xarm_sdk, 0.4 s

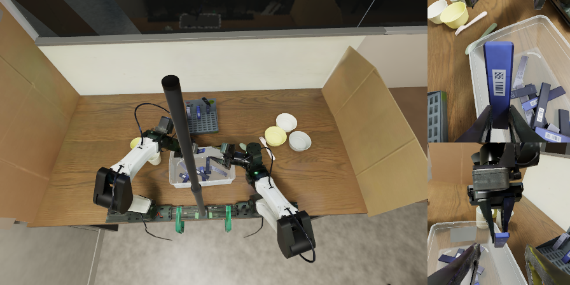R 212 -51 227, 34 93 -10, 92 -31 23, 44. L 247 26 172, 1 -78 -63, -95 19 -26, 17. Camera -166 -43 1007, 48 -2 -88, -4 -100 0
right.set_servo_cartesian([212.3, -50.6, 227.2, 112.6, -75.5, 137.9])
right.set_gripper_position(400)
left.set_servo_cartesian([247.2, 26.4, 172.2, -157.6, -47.4, -118.4])
left.set_gripper_position(157)

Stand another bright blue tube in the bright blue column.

right.set_servo_cartesian([210.9, -46.9, 226.1, 113.6, -75.2, 137.5])
right.set_gripper_position(405)
left.set_servo_cartesian([242.6, 23.6, 184.6, -153.3, -48.3, -123.4])
left.set_gripper_position(118)
